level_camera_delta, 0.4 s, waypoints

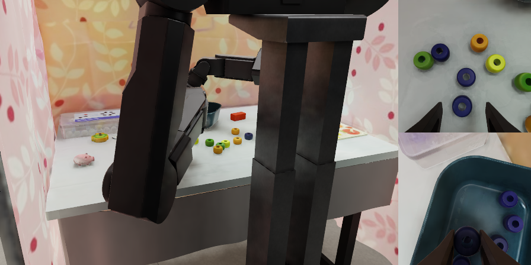R -71 316 1168, -54 84 4, 7 0 100, 26. L -44 336 896, -14 79 60, 97 -1 24, 46. Camera 391, 0 34 94, 100 -1 0

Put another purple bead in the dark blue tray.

R500500501500501500485 L497512498498498500501
